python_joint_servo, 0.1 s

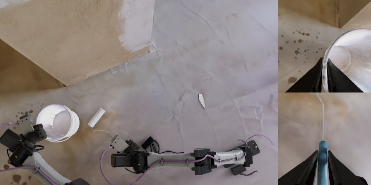R joints 68 150 136 -55 18 36, 273 209 57, 42 19 -89, 47 -88 3, 24. L joints 30 137 133 -63 23 23, 511 526 160, 51 -16 -84, -2 -98 18, 9. Camera 292 116 1273, 16 -7 -98, -40 -92 0
right.servo_j([1.179, 2.618, 2.367, -0.959, 0.319, 0.624])
right.gripper.move(0.024)
left.servo_j([0.524, 2.389, 2.315, -1.093, 0.405, 0.409])
left.gripper.move(0.009)

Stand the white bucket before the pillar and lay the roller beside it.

right.servo_j([1.176, 2.663, 2.336, -0.867, 0.286, 0.604])
right.gripper.move(0.000)
left.servo_j([0.522, 2.400, 2.250, -0.956, 0.362, 0.405])
left.gripper.move(0.000)
